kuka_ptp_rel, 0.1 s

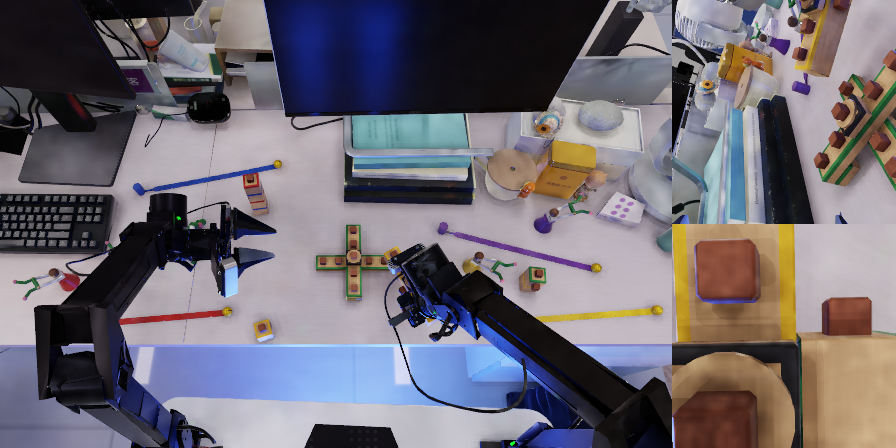R joints 35 87 55 -39 6 3, 271 -127 69, 30 10 -95, 51 -86 8, 31. L joints 5 100 61 -31 76 137, 343 159 156, 13 -97 -21, -45 13 -88, 55. Camera 13 3 945, 43 4 -90, 4 -100 -3

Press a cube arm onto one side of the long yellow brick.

R: PTP_REL {A1 0.48, A2 0.88, A3 2.18, A4 -1.48, A5 -0.94, A6 -6.66}
R: GRIP(18.2)
L: PTP_REL {A1 -2.06, A2 -2.86, A3 -4.21, A4 6.84, A5 0.45, A6 1.45}
L: GRIP(55.2)
